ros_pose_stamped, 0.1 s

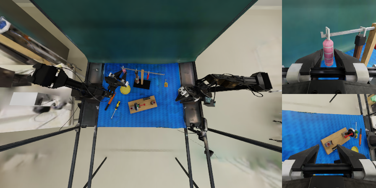R -96 -254 269, -48 54 -69, 19 84 51, 44. L 131 139 238, 89 -47 0, -47 -88 -3, 23. Camera -158 7 802, 20 0 -98, 1 -100 0
right_pose: {position: {x: -0.0964, y: -0.2536, z: 0.2692}, orientation: {x: -0.021, y: -0.919, z: -0.286, w: 0.270}}
right_gripper: {position: 0.0445}
left_pose: {position: {x: 0.1310, y: 0.1389, z: 0.2381}, orientation: {x: 0.683, y: -0.181, z: 0.690, w: 0.158}}
left_gripper: {position: 0.0228}

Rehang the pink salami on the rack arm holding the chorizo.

right_pose: {position: {x: -0.0963, y: -0.2535, z: 0.2695}, orientation: {x: -0.021, y: -0.919, z: -0.286, w: 0.270}}
right_gripper: {position: 0.0453}
left_pose: {position: {x: 0.1298, y: 0.1393, z: 0.2382}, orientation: {x: 0.683, y: -0.183, z: 0.689, w: 0.160}}
left_gripper: {position: 0.0105}
